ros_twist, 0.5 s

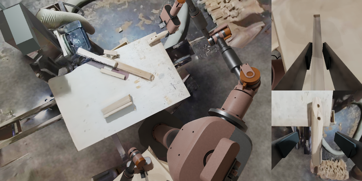R 502 -540 152, 8 16 -98, 88 -48 -1, 77. L 94 288 30, -55 34 -76, 65 75 -13, 21. Camera 339 37 1275, 8 -13 -99, -83 -56 0

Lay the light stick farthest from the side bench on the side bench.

right_twist: {linear: {x: 0.000, y: 0.000, z: 0.000}, angular: {x: 0.00, y: 0.00, z: 0.00}}
right_gripper: {position: 0.078}
left_twist: {linear: {x: 0.000, y: 0.003, z: -0.010}, angular: {x: 0.00, y: 0.01, z: 0.00}}
left_gripper: {position: 0.041}
